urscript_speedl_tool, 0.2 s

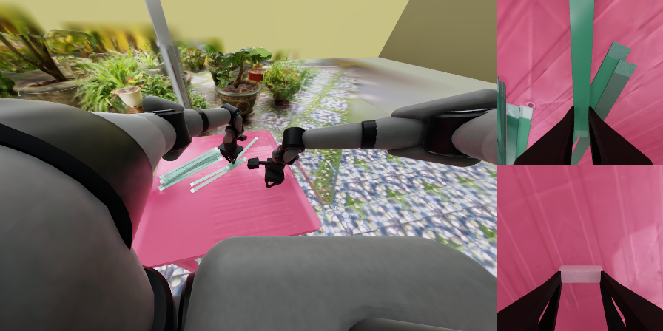R 91 483 363, -18 98 2, 10 0 99, 43. L -77 484 487, 0 100 1, 85 1 -52, 16. Base. Camera 500, 1 73 69, 100 -1 0

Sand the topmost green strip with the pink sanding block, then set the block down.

speedl(in_tool([-0.002, -0.001, 0.006, 0.02, 0.00, 0.01]), a=5) # right
rq_move(62) # right
speedl(in_tool([-0.003, -0.003, 0.003, 0.01, -0.01, 0.00]), a=5) # left
rq_move(164) # left
set_base([0.000, 0.000, 0.00])
